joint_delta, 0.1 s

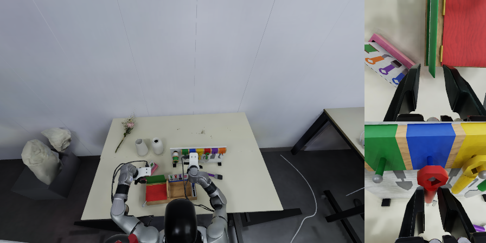R joints -68 -25 22 3 83 49 -71, 426 -73 151, 86 -5 -50, -6 -100 0, 13. L joints -88 73 -69 31 -25 8 -85, 320 218 115, 4 -37 -93, -100 -7 -1, 30. Camera -54 -19 1076, 65 0 -76, -4 -100 -3

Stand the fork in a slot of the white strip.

R500500500500500500500487 L490503486514533488491501
